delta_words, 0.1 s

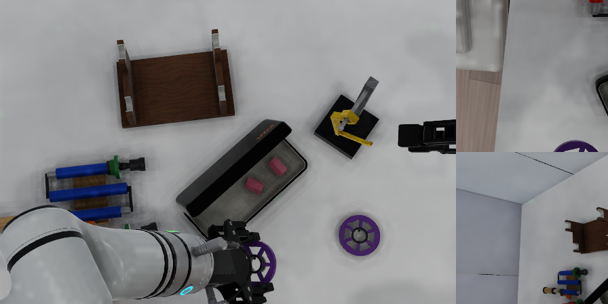R 169 621 177, -86 49 13, 50 86 8, 25. L 29 806 87, 47 88 10, -25 2 97, 51. Camera 924, 0 97 26, 100 0 0

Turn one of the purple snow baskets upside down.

R right 1 down 1 tipaway 0 close 1 L right 12 down 15 tipnear 2 tipleft 9 close 11
